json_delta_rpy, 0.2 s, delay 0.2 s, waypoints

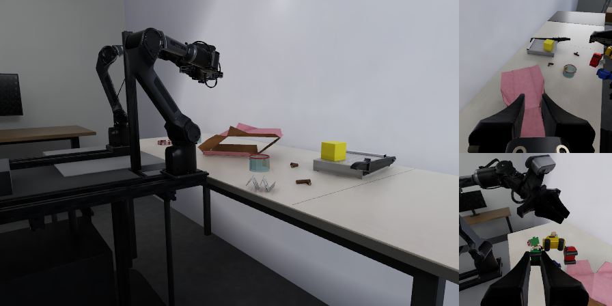R 195 -63 345, 28 95 -13, 95 -29 -12, 14. L 305 54 350, 43 -74 -52, -89 -43 -13, 22. Camera -471 -1174 271, 58 79 -18, 80 -60 -1

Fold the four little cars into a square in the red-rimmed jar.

{"right": {"position": {"x": 12.2, "y": -33.9, "z": -30.0}, "rotation": {"roll": -3.2, "pitch": 9.5, "yaw": -8.9}, "grip": 0.00}, "left": {"position": {"x": 21.8, "y": 46.1, "z": -10.0}, "rotation": {"roll": 4.8, "pitch": -4.2, "yaw": 13.3}, "grip": 0.33}}
